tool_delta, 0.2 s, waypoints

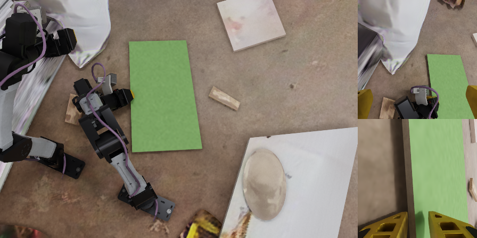R -181 1327 501, 69 56 46, 62 -78 1, 20. L -350 938 529, 17 70 70, 97 -25 1, 94. Camera 1353, 0 96 29, 100 0 0

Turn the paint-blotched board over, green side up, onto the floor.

R506496490505500500509 L499500500500501500501
